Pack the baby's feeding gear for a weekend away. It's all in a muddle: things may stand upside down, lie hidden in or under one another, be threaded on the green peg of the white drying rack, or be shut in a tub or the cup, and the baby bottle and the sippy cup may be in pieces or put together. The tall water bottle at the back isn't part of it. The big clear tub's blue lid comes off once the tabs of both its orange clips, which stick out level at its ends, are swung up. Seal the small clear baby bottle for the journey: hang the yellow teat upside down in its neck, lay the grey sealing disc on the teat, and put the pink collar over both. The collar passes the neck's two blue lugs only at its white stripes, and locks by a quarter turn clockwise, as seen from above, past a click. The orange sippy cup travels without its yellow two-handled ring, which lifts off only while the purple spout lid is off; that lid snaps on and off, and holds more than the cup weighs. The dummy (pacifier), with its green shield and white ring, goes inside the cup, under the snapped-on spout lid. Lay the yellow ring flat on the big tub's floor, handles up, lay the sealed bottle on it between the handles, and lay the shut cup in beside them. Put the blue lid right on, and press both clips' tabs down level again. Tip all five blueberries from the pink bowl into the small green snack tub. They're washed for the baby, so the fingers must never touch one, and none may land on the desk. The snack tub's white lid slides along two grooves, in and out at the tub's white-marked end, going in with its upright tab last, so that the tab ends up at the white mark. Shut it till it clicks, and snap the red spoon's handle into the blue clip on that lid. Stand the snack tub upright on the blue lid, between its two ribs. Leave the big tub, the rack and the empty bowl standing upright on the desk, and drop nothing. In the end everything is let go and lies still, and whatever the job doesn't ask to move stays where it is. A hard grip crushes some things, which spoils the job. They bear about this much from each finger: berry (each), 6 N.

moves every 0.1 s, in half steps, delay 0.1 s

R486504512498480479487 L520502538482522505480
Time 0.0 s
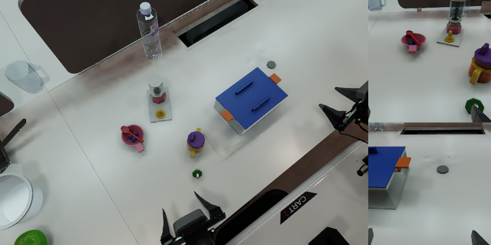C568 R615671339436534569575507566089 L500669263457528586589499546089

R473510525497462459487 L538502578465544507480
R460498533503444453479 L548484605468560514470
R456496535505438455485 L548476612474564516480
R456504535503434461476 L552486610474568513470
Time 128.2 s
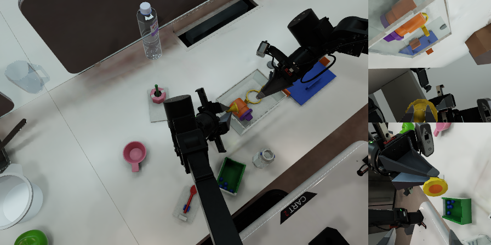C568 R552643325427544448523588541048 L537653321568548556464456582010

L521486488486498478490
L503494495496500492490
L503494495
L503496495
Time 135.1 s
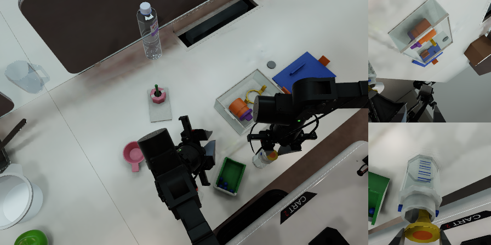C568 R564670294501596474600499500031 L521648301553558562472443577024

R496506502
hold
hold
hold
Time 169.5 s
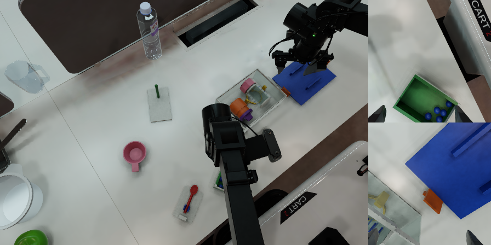C568 R592671361502600496599497485081 L544662286549587502517493402061

R568532535505578503507
R566542534505578503500
R566556534503576502500
R565562536505574503500
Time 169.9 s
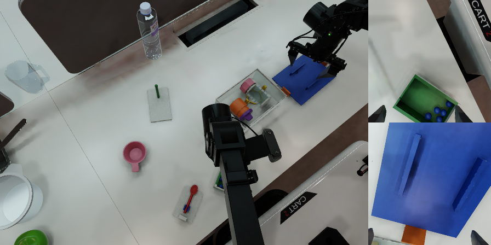C568 R606679367501600497580498440088 L544662286549587502517493402061

R536538525505546503500
R508510513503520502500
R492498504
R496498499
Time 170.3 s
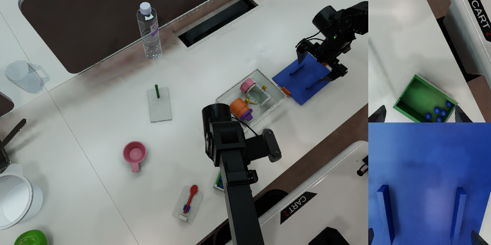C568 R613685371500600499561499421088 L544662286549587502517493402061

hold
hold
R496510499
R494520498498500503500
R496526499
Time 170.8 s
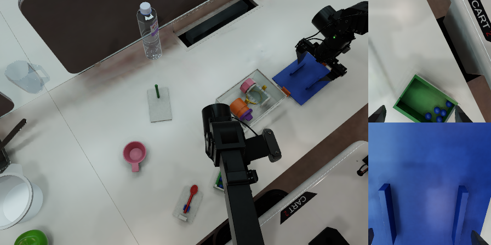C568 R613686371500600500561500421088 L544662286549587502517493402061

R498528499
R500528500
R500528500
R499518502
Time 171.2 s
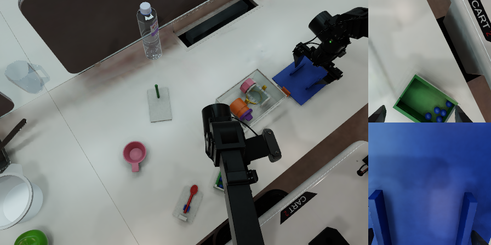C568 R612690371499600499561500421088 L544662286549587502517493402061

R499508502
hold
hold
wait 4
R501502498500500500479
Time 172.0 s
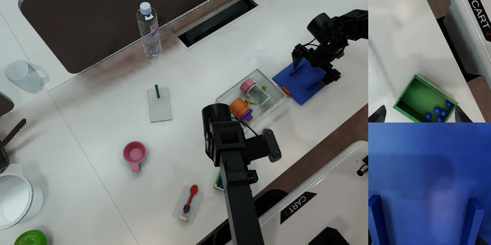C568 R612692371499600499561500421088 L544662286549587502517493402061

R501502498500500500479
R500500500500500500488
R500500500500500500487
R500500500500500500487
R500464500
R501430498
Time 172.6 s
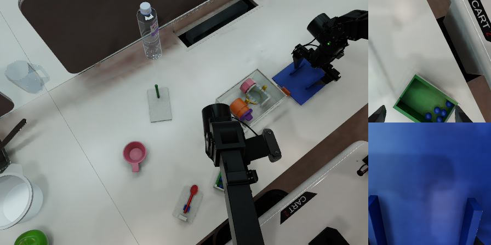C568 R612692371499600499561500421081 L544662286549587502517493402061

R500404500
R501398496
R478410479
R453418467
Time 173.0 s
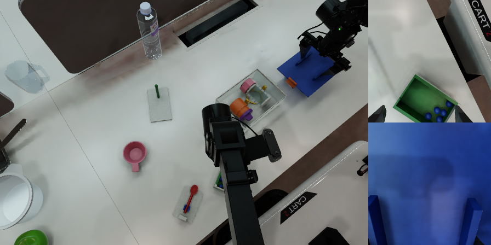C568 R611676371498600499561500421081 L544662286549587502517493402061

R420448451
R405472443500500500490
R395490441
R396496446
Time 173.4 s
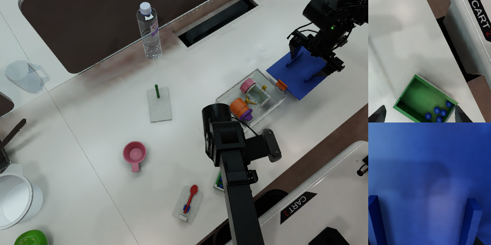C568 R595667362498600498563500423081 L544662286549587502517493402061

R399500449
R404502449501506498490
R408508453501506498490
R412512455
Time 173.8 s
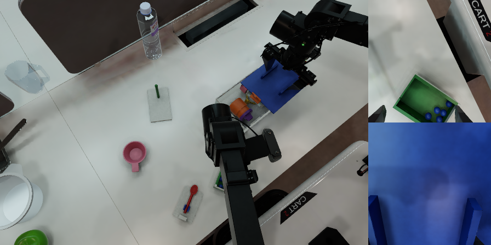C568 R574669352498600498563500423081 L544662286549587502517493402061

R418518460
R421520459
R454512478
R487500494
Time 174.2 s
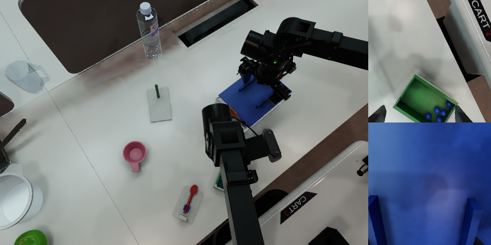C568 R558673343498600498563500422081 L544662286549587502517493402061

R504492508
R504492508
R504492505
R502494504
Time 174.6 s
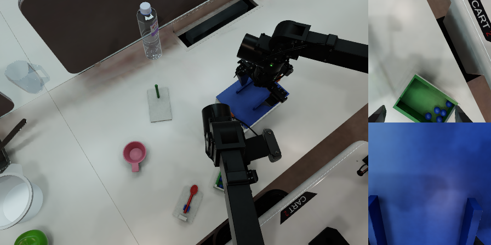C568 R558674343499600498562500422081 L544662286549587502517493402061

R500494503
R500496503
R502498501
hold
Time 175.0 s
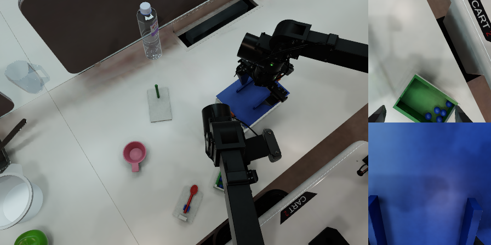C568 R558673343499600499562500421081 L544662286549587502517493402061

hold
R500508500
R500516500
R499522502
R496522502
R496512502
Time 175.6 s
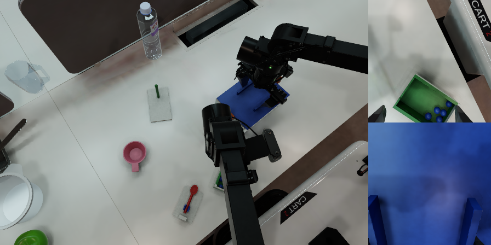C568 R559676343500600498562499421081 L544662286549587502517493402061

R496510502
R496510502
R496510502
R496510502
R496510502
R496510502
R496510502
R496500502
R495492504
R496494502
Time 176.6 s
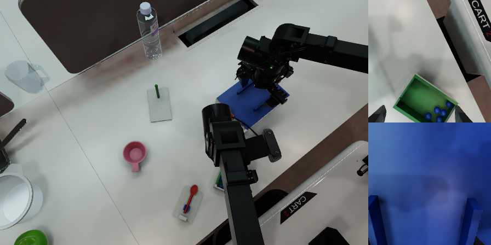C568 R558675343499600499562500421081 L544662286549587502517493402061

hold
hold
hold
hold
hold
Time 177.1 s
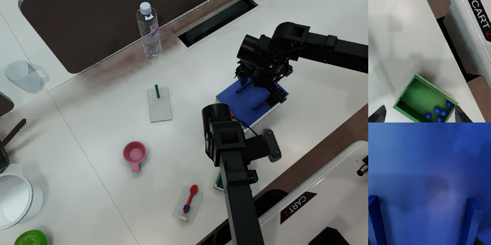C568 R558675344498600500562501421081 L544662286549587502517493402061

R498510499
R498520499
R500518500
R498508499
